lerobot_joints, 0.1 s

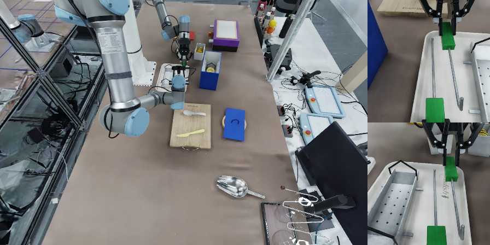R joints 27 -74 85 -11 120 -4, 325 -146 60, -6 70 -71, 100 9 0, 26. L joints -24 -116 -87 -152 -111 0, 346 53 64, 3 -62 -78, -100 -6 1, 26. Camera 419 -1121 994, -3 57 -82, 100 7 1
{"right_j1.pos": 27.0, "right_j2.pos": -74.3, "right_j3.pos": 84.9, "right_j4.pos": -10.7, "right_j5.pos": 119.6, "right_j6.pos": -4.0, "right_grip.pos": 30, "left_j1.pos": -23.8, "left_j2.pos": -115.7, "left_j3.pos": -86.7, "left_j4.pos": -151.8, "left_j5.pos": -110.6, "left_j6.pos": 0.1, "left_grip.pos": 29}

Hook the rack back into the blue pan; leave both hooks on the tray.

{"right_j1.pos": 26.7, "right_j2.pos": -73.8, "right_j3.pos": 84.2, "right_j4.pos": -10.5, "right_j5.pos": 119.4, "right_j6.pos": -4.1, "right_grip.pos": 0, "left_j1.pos": -23.7, "left_j2.pos": -116.3, "left_j3.pos": -86.0, "left_j4.pos": -152.1, "left_j5.pos": -110.5, "left_j6.pos": 0.1, "left_grip.pos": 0}
